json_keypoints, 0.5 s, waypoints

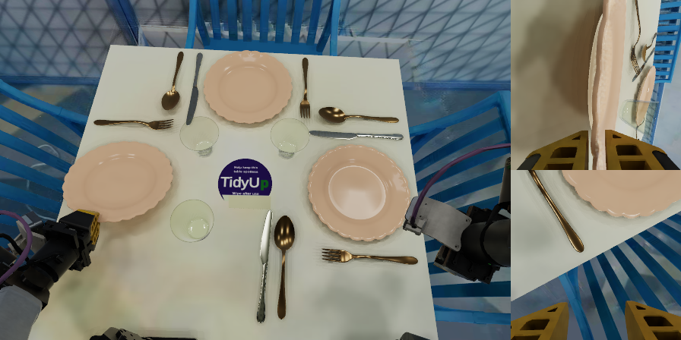R 191 -289 161, 16 -6 -98, 87 -46 17, 34. L 244 347 74, 81 -20 -55, 53 -13 84, 6. Camera 93 25 698, 38 1 -92, 2 -100 0
{"right": {"points": [171.1, -282.2, 278.7, 167.3, -276.5, 155.9, 214.2, -301.2, 165.1]}, "left": {"points": [146.0, 371.1, 139.1, 250.7, 345.6, 84.6, 236.7, 348.9, 62.5]}}

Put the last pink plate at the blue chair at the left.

{"right": {"points": [171.0, -281.7, 279.2, 167.3, -276.0, 156.5, 214.1, -300.6, 165.6]}, "left": {"points": [148.6, 375.7, 101.1, 254.9, 350.1, 49.5, 239.5, 354.2, 24.3]}}
